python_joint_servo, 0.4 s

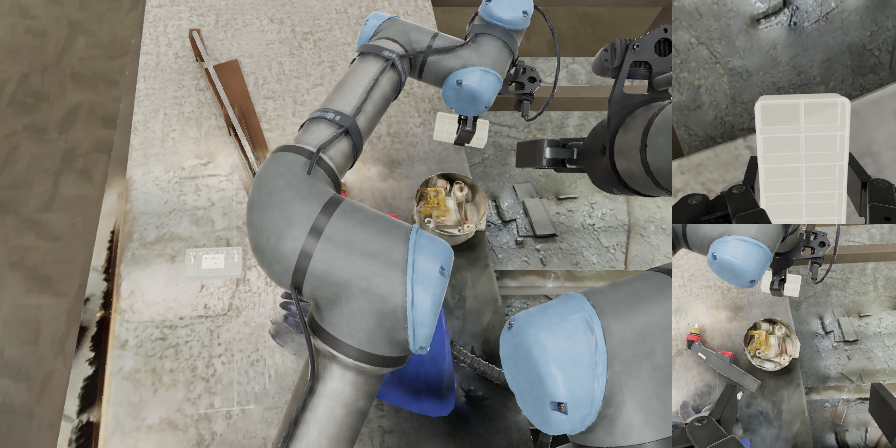R joints -73 -54 -111 -76 81 16, 380 -276 427, 50 -1 -86, -3 -100 -1, 88. L joints -116 -143 -51 -76 90 76, 680 -265 60, 0 0 -100, -98 21 0, 55. Camera 54 -9 944, 43 -1 -90, 0 -100 1
right.servo_j([-1.274, -0.949, -1.937, -1.322, 1.417, 0.276])
right.gripper.move(0.088)
left.servo_j([-2.019, -2.491, -0.897, -1.319, 1.571, 1.319])
left.gripper.move(0.055)

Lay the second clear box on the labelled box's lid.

left.servo_j([-1.976, -2.436, -0.972, -1.300, 1.571, 1.349])
left.gripper.move(0.015)
